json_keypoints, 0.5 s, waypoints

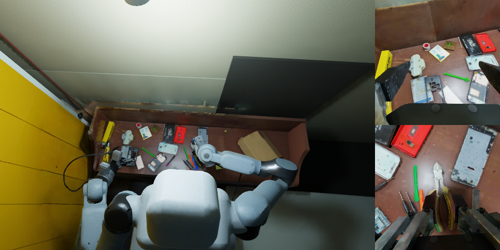R 353 -48 85, 30 14 -94, 41 -91 0, 21. L 298 341 218, 79 -20 -59, -25 -97 -2, 101. Camera 35 -7 1331, 36 2 -93, 6 -100 0
{"right": {"points": [316.6, -64.7, 197.9, 344.3, -29.7, 84.7, 361.1, -66.7, 84.7]}, "left": {"points": [203.2, 364.0, 288.0, 282.3, 281.8, 216.7, 313.0, 399.3, 218.8]}}

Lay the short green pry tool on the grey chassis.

{"right": {"points": [321.4, 2.3, 176.3, 346.7, 35.9, 62.2, 363.0, -0.6, 62.0]}}
